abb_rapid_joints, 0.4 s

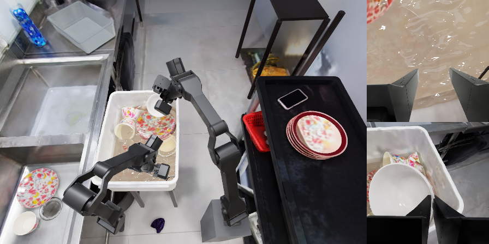R joints 23 118 118 -52 -17 -39, 471 24 213, 43 49 -76, 88 -44 21, 1. L joints -32 91 43 -38 -1 -13, 211 103 -11, 6 -2 -100, -33 -94 0, 44. Camera -102 -40 920, 52 -2 -85, -5 -100 -1
T_ROB_R: MoveAbsJ [23.0,118.3,118.0,-51.9,-16.6,-39.1], vmax, fine, tool0;
T_ROB_R: g_MoveTo 0.7;
T_ROB_L: MoveAbsJ [-31.6,91.1,42.7,-38.2,-1.1,-12.6], vmax, fine, tool0;
T_ROB_L: g_MoveTo 44.1;

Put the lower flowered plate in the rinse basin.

T_ROB_R: MoveAbsJ [22.7,118.2,117.9,-52.0,-16.5,-39.0], vmax, fine, tool0;
T_ROB_R: g_MoveTo 0.0;
T_ROB_L: MoveAbsJ [-31.5,97.1,41.6,-32.4,-1.5,-11.9], vmax, fine, tool0;
